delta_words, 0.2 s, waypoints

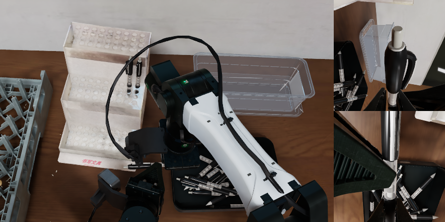R 81 709 332, 1 100 -2, -12 2 99, 9. L 45 717 318, 32 17 93, -2 -98 18, 9. Camera 879, 8 84 54, 100 -9 0

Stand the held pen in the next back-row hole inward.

R right 0 open 15 L up 1 close 9
